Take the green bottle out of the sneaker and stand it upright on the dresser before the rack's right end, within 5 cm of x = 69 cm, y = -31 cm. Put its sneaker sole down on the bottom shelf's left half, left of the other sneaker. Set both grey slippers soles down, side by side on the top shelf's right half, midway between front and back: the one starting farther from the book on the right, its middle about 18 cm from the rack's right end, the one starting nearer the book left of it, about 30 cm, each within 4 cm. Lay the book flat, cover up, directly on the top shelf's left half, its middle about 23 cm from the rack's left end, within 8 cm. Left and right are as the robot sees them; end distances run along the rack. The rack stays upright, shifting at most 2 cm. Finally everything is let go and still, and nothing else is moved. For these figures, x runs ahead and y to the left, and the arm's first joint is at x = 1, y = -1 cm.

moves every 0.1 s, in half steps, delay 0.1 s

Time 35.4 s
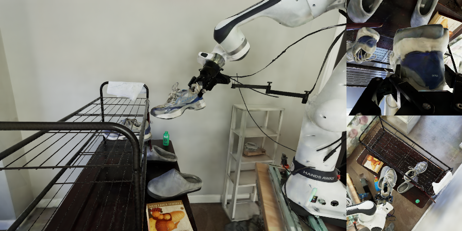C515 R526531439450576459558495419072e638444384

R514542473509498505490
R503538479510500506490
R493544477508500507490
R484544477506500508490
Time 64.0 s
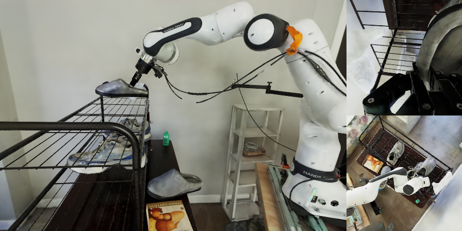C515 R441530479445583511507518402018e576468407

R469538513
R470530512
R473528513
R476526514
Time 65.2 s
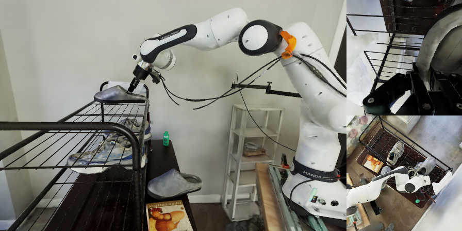C515 R439537479447584511508518402018e573471408

R480512514
R482510513
R483508511
R487504506
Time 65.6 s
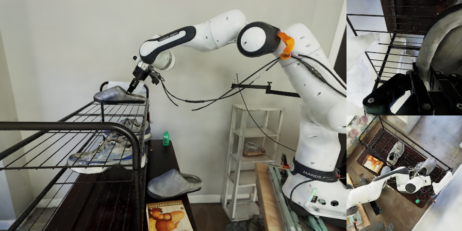C515 R438539480446584511507518402018e572473409

R492500502
R497498499
R501498497
R503498496
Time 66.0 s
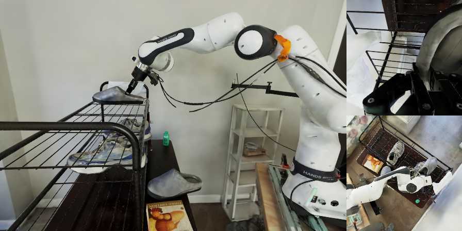C515 R436539481446583511507518402018e571474410

R504498496
R504498496
R505500497
R505500497
R505500497
R505500497
R505500497
R505500497
R505500497
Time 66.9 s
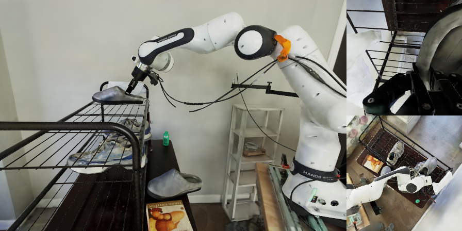C515 R436539481445583511507518402018e571474410

R505500497
R505500497
R505500497
R505500497
R505500497499500498531
R505500497499500498531
R505498497500500500531
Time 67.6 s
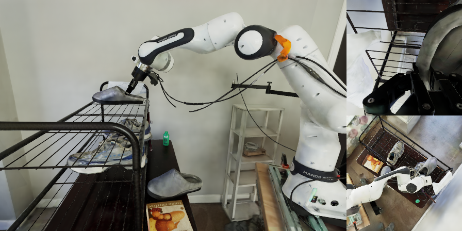C515 R436539481445583511508518402027e571474410

R505502497500500500522
R504506498499500498513
R502508499
R499508498
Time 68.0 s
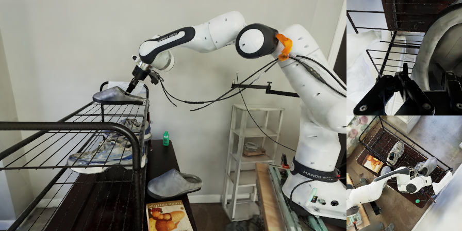C515 R437538480446583511508517402049e572473410

R497504499
R496502500
R496500500
R496500502
R496500502
R497500504
R497500504
R497500504
R497500504
R497500504
R497500504
R497500504
R497500504
R497500504
R497500504
R497502504
R497502504
R499502503
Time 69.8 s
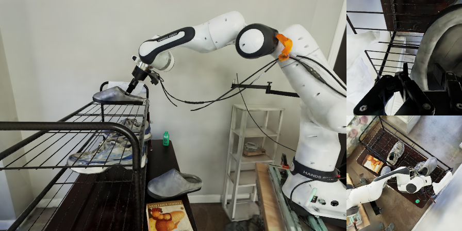C515 R437539480446583510508517402049e572473410

hold
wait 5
R514478497
R529456495
R552432488
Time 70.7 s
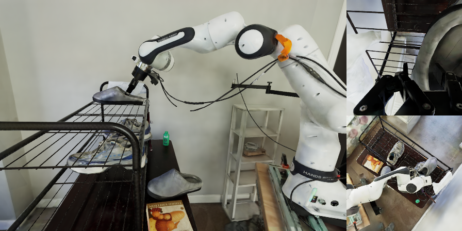C515 R437538481446583511508518402049e573472409

R573416477
R596424464495500498500
R612442451493498495500
R608464449492496493500
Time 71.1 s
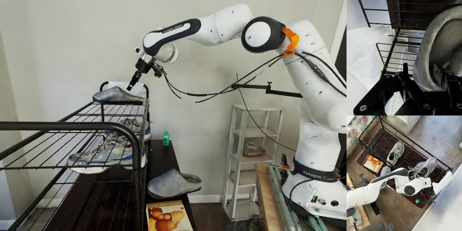C515 R444526481445583512507519402049e578466408

R613484444492494493500
R616496441492492493500
R623502437492490493500
R600504446493492495500
